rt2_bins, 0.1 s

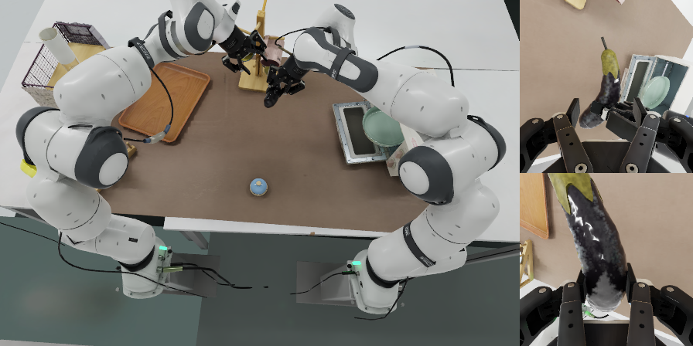R 522 -14 235, -11 49 -86, -8 -87 -49, 40. L 567 48 310, 6 -57 -82, 33 -76 55, 68. Camera -153 8 1077, 40 1 -92, 6 -100 2

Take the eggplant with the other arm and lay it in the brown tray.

0 128 128 128 128 128 128 255 128 127 127 128 128 128 57
